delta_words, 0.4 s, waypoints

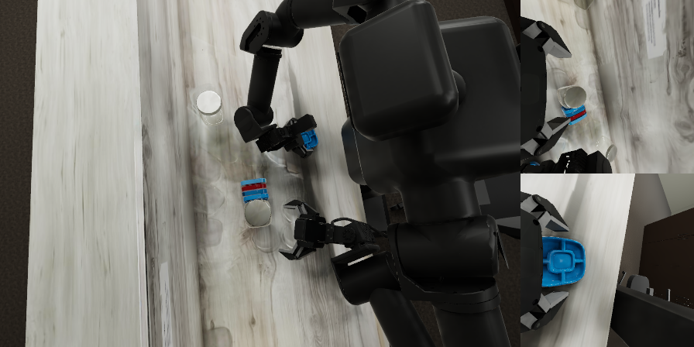R 176 1011 332, 66 71 26, 36 1 -93, 107. L 55 773 0, -76 64 9, 12 1 99, 107. Camera 1024, 0 98 19, 100 0 0

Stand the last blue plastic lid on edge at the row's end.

R right 2 away 1 ccw 1 close 28 L right 0
